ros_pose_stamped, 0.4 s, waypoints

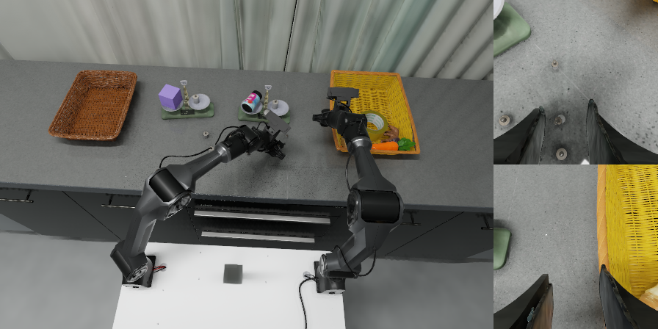R 466 -302 122, 70 -1 -72, -2 -100 0, 34. L 401 -129 54, 50 -48 -72, -72 -69 -3, 34. Camera -174 -18 882, 51 -1 -86, 2 -100 2
right_pose: {position: {x: 0.4656, y: -0.3023, z: 0.1220}, orientation: {x: 0.927, y: -0.010, z: 0.375, w: 0.001}}
right_gripper: {position: 0.0338}
left_pose: {position: {x: 0.4006, y: -0.1285, z: 0.0538}, orientation: {x: 0.850, y: -0.371, z: 0.349, w: 0.132}}
left_gripper: {position: 0.0343}

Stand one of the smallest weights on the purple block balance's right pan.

right_pose: {position: {x: 0.4657, y: -0.3063, z: 0.1220}, orientation: {x: 0.927, y: -0.016, z: 0.374, w: 0.004}}
right_gripper: {position: 0.0349}
left_pose: {position: {x: 0.4047, y: -0.1345, z: 0.0458}, orientation: {x: 0.846, y: -0.369, z: 0.355, w: 0.146}}
left_gripper: {position: 0.0348}
